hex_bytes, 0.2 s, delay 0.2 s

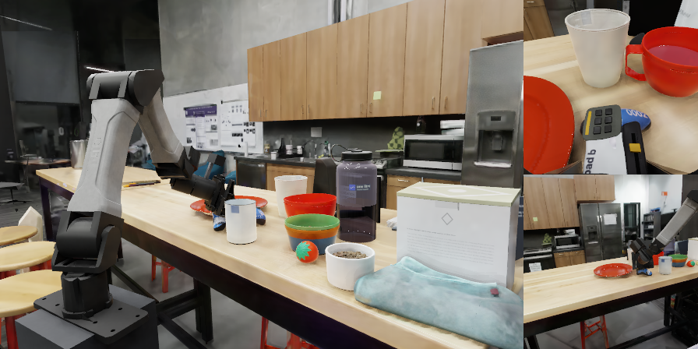R -83 238 910, 85 41 33, 37 -1 -93, 65. Camera 263, 0 13 99, 100 3 0

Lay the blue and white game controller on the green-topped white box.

95F86679A7E88438904CF
